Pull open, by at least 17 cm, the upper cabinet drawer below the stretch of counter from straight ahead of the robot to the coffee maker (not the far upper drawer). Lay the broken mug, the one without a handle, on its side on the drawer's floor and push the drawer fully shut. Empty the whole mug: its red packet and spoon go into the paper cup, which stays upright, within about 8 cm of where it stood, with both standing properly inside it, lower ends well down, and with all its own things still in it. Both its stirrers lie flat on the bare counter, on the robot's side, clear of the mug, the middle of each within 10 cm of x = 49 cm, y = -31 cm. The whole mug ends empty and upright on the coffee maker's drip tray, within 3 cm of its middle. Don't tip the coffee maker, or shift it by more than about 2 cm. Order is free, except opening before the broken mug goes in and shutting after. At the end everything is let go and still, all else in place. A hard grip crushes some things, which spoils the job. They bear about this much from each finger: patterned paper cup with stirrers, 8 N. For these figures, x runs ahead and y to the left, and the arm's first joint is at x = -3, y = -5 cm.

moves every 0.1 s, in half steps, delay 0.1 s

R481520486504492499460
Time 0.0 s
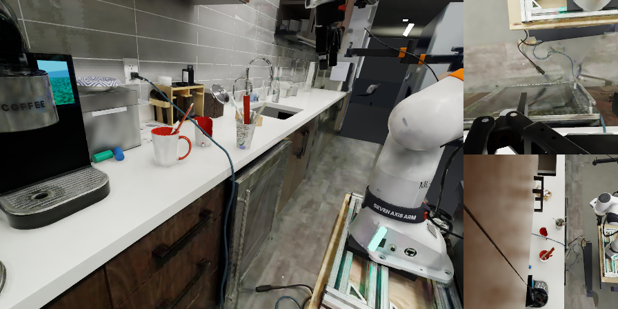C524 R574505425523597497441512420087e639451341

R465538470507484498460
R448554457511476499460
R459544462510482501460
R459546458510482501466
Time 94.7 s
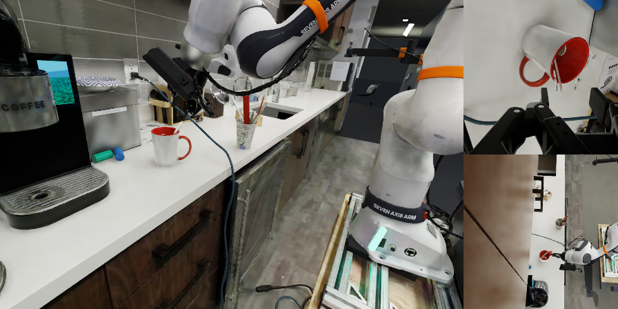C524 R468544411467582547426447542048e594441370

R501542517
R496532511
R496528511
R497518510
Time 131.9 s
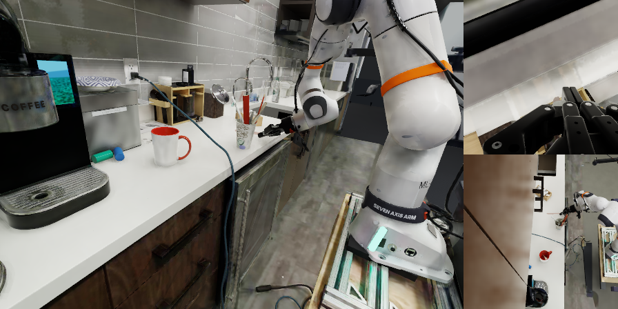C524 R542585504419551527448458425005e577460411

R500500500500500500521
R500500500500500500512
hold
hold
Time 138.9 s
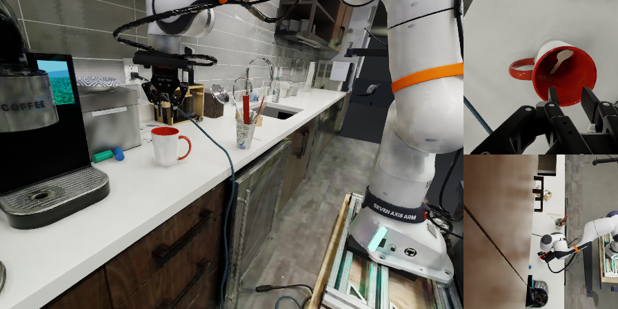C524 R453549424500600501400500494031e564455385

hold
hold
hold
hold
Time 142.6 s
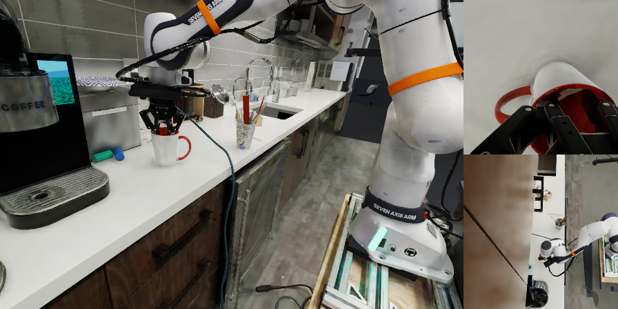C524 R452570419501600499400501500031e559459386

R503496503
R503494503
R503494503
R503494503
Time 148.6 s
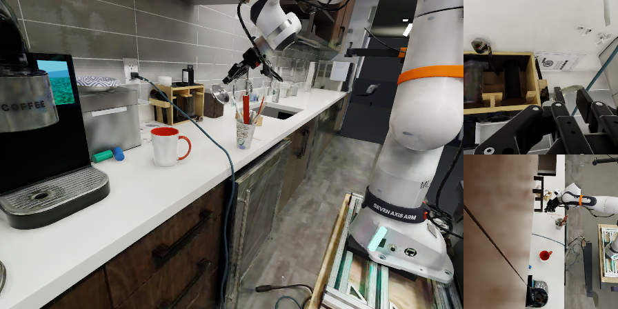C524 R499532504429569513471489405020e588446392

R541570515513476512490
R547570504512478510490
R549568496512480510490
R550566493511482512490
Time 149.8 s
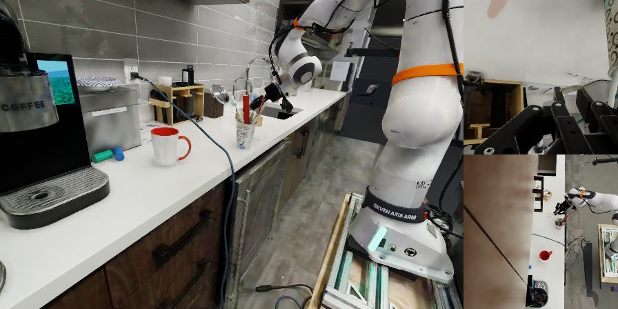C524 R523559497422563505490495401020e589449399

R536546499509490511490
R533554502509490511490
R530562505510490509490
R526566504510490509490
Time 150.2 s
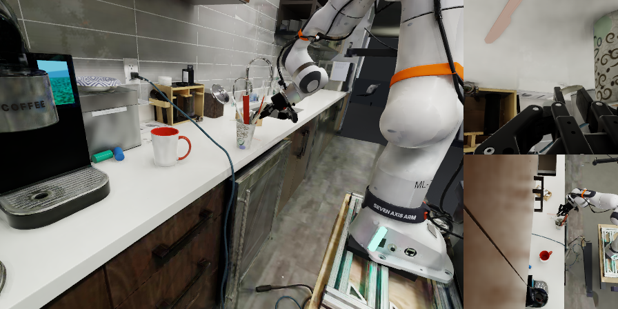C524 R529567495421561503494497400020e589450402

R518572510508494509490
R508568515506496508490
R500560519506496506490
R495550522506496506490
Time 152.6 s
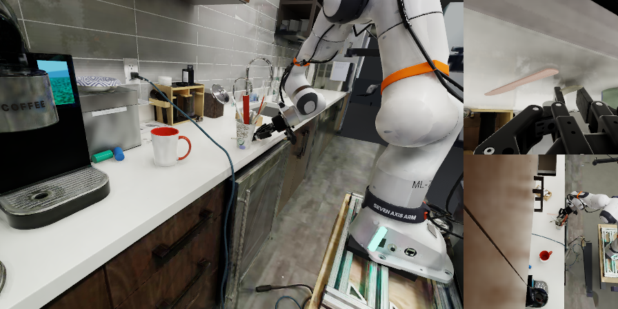C524 R531587496419558502497500400020e583460415

R501496496
R501496496
R501496496
R501496496
R501496496
R501496496
R501496496500502500514
R501496496500502500514
R501496496500502500514
R501496496500500500507
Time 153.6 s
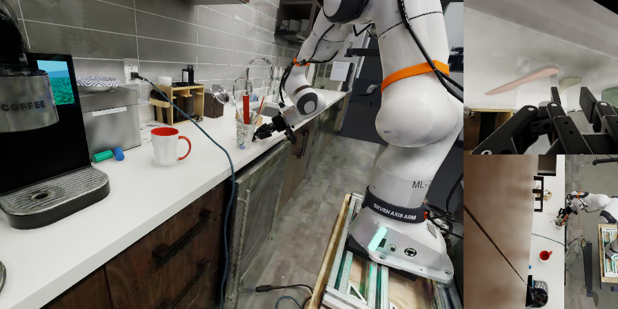C524 R531587496419558502497500400035e583460415

R501498496
hold
hold
hold
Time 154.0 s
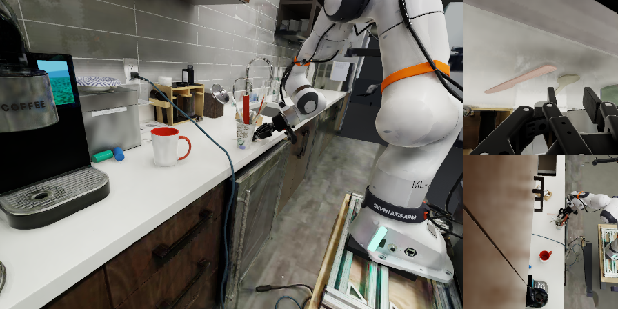C524 R531587496418558502497500400035e583459414

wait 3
R508456500
R517412499
R521370498
R521342494
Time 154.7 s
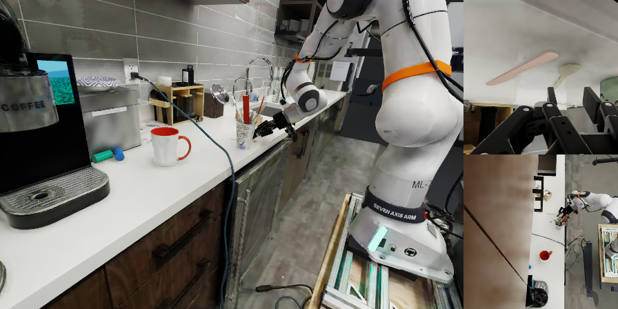C524 R532579497418558503498501400035e586456410

R516330488
R512330481
R509338478
R508344480
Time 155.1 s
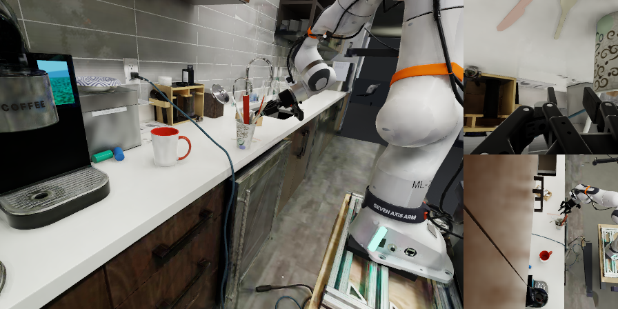C524 R534553497418557503498502400035e595447398

R501354477
R494362477
R473386466495496496506
R452406460497492495506
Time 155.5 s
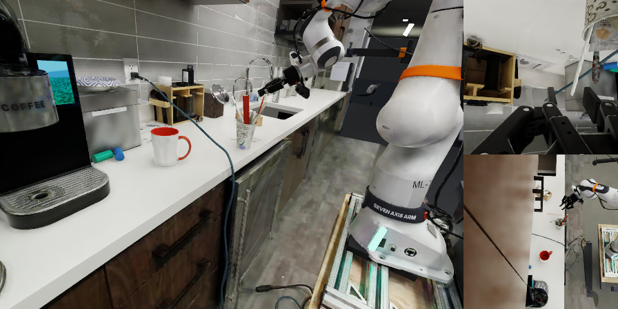C524 R533530495418557503498502400036e602443386

R432442456497488495500
R418470454497486495500
R414490459498488493500
R437502474498492493500
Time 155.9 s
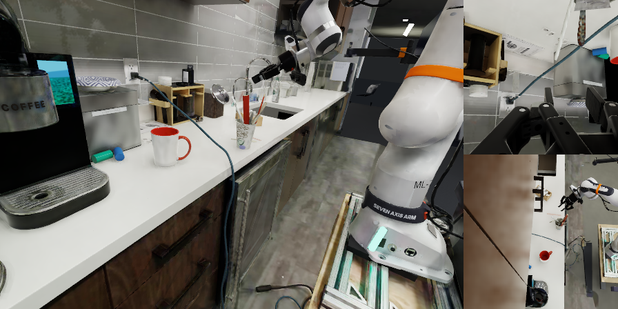C524 R522522486417556497505503400040e604441381

R437502481498492493500
R433496481500492494500
R420490480500492494500
R432490490500494494500
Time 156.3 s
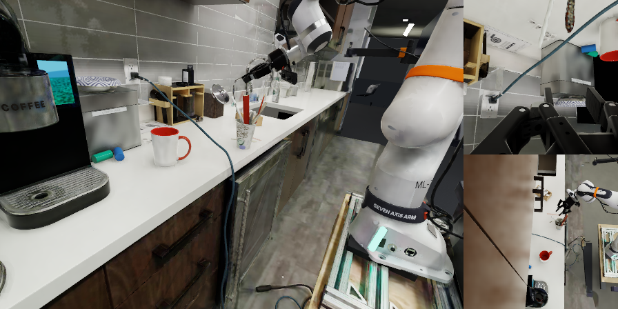C524 R512521480418556492512503401040e603441380

R426488490500494494500
R423488493500494494500
R413488490502492494500
R425494498500494494500
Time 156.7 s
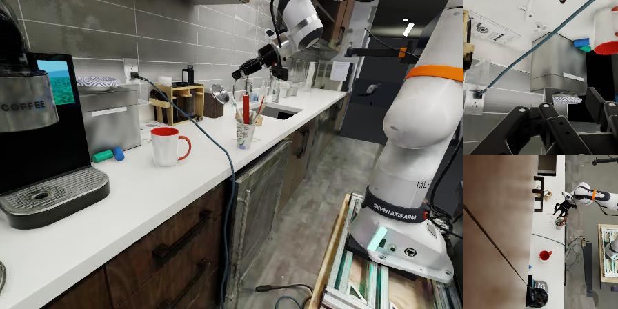C524 R502518475418556488517504402040e601441380

R421500497500494494500
R418504494500494494500
R409504489500492494500
R426506496500494494500
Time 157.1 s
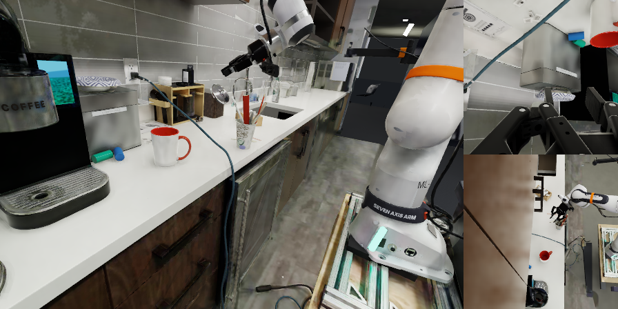C524 R492516470419557484523504403040e599441381

R428514488500494494500
R429522480502494494500
R424528468502492494500
R434524477501494496500
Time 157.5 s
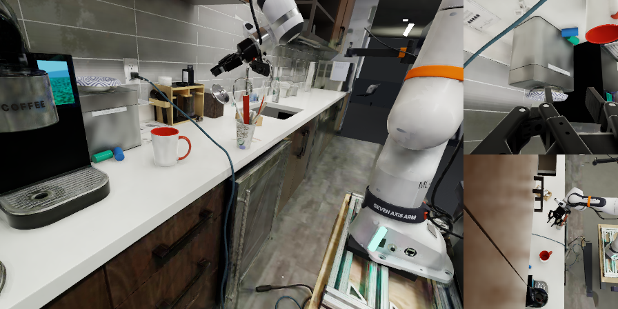C524 R483517463421558480528505404040e596442381

R433526473501494496500
R432528471501492496500
R426530461501492498500
R435526472501494498500
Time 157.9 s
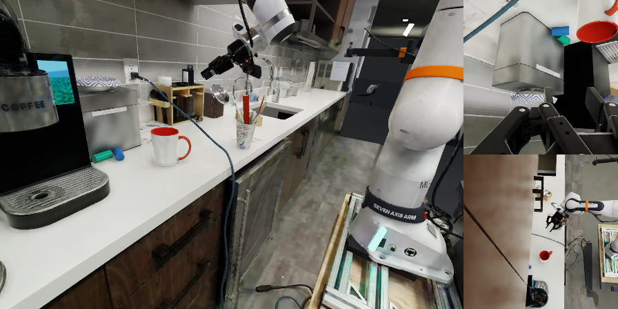C524 R474521454423559475534505406040e594442381

R441536467502494499500
R447544461502492499500
R450552453504492501500
R462564446504492501500
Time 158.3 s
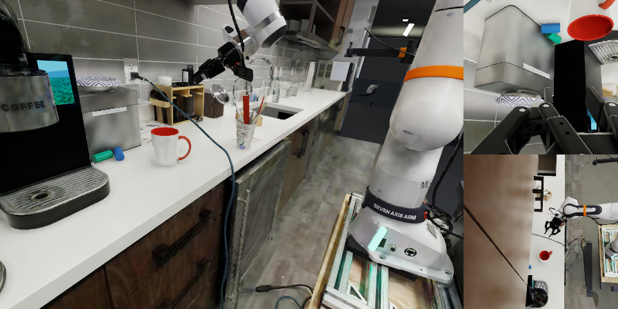C524 R469524447424559472538505408040e592443381

R476572442504492499500
R487576441502494499500
R491556462
R497556463502498499500
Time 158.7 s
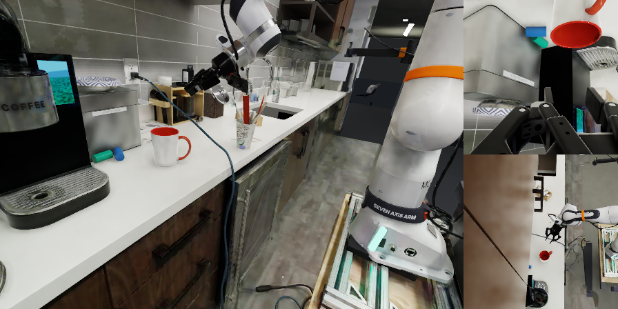C524 R467534437426560469542505410040e590443381

R500560458504496501500
R503566451
R501558456
R502552461502498499500
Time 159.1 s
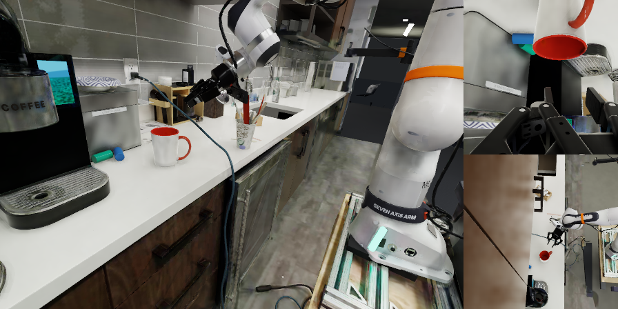C524 R468542429426559467544506411040e590443380

R499542468
R500536473504498499500
R499532477
R498528480
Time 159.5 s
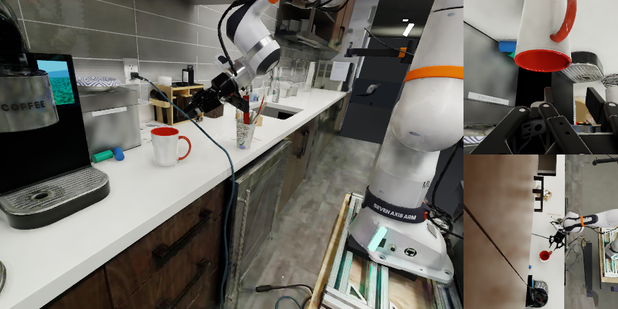C524 R470547424427560466546506411040e589443380

R496524486
R495520488502500501500
R495518490
R494518492
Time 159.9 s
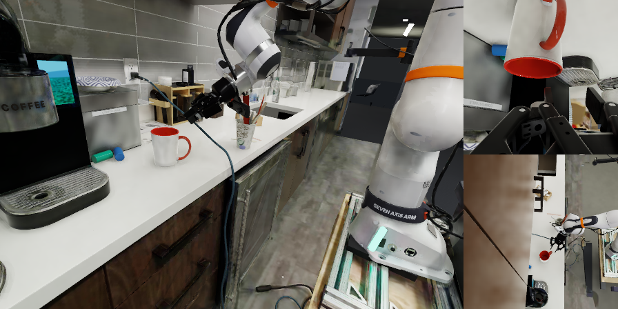C524 R470550421428560466547506412040e589443379

R492518491
R492516493
R490512497
R491508501
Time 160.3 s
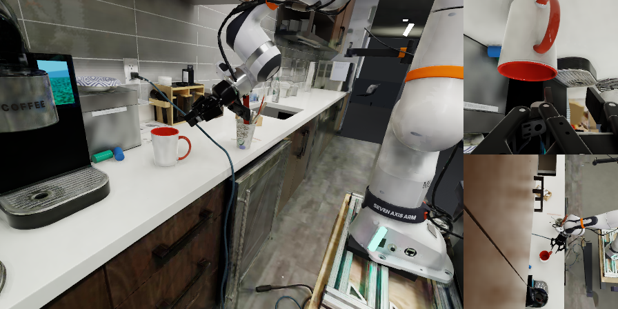C524 R471552419428560465547506412040e589443379

R491506503
R490506505
R491506503
R491506501
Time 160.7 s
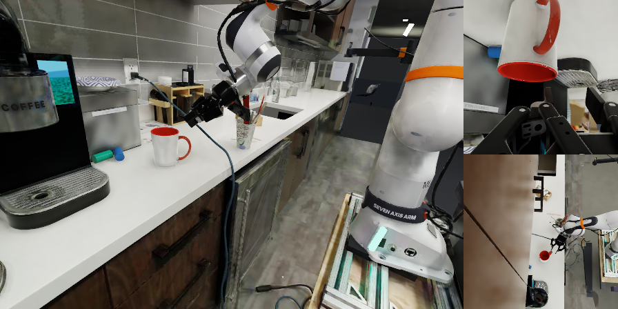C524 R470552419427560466546507412040e589443379

R493506502
R494504505
R494504505
R494500505
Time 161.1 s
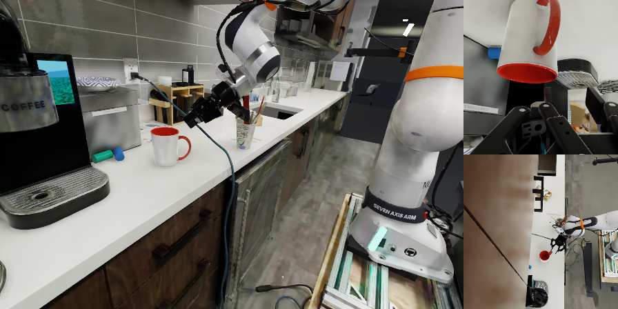C524 R470553419428560467546507412040e589443379

R494498505
R497498503
hold
hold
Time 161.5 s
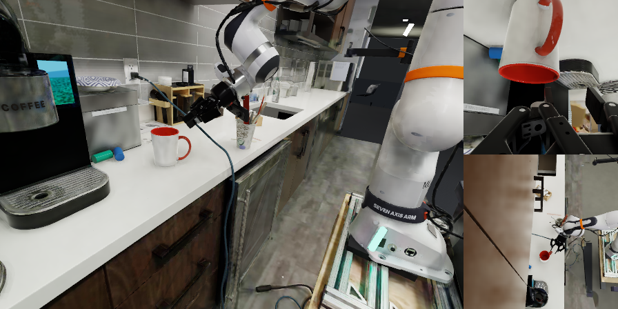C524 R469553420427560467546507412040e588443380

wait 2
R479518494500498500500
R458534487
R458534487
R453542483
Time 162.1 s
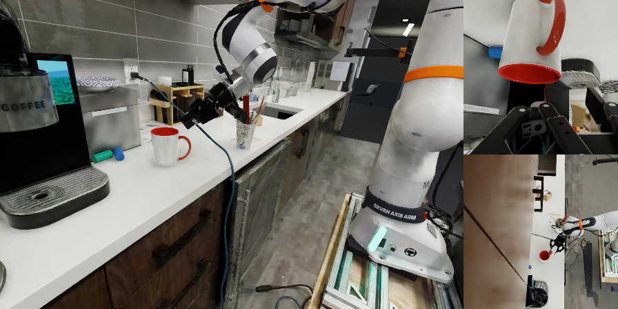C524 R465556418427560466547507412040e584445381

R454540486
R465528491
R468526490
R469522491
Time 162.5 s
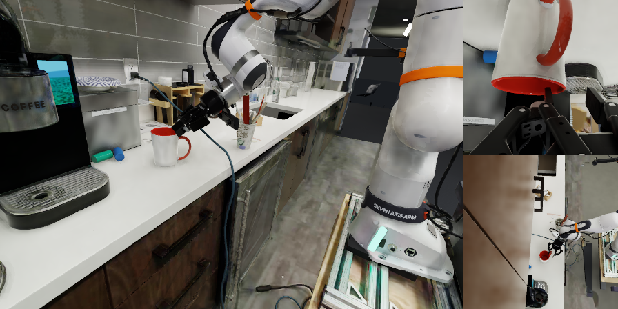C524 R460560416428560466547506412040e579447384

R471520491
R479514494
R481512494
R483512495
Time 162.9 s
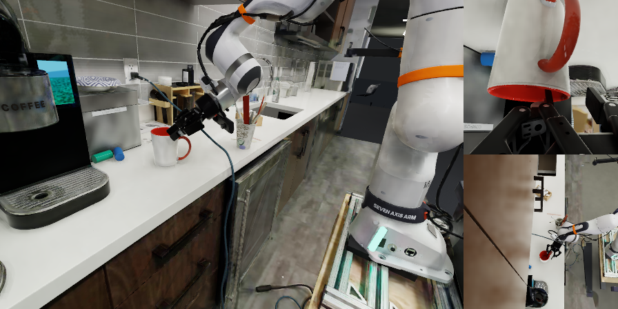C524 R457563415428560466547506412040e576448385

R483512495
R483512493
R483512493
R483512493
